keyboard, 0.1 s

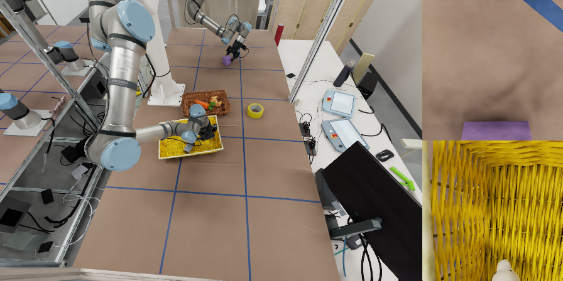R -14 956 720, 19 95 24, -95 24 -20, 36. L 164 961 1614, -50 81 -31, 52 0 -85, 83. Camera 999, 0 82 57, 100 0 0

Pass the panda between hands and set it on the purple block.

R> d1 r20 w3 e1 x36 L> d2 r26 w1
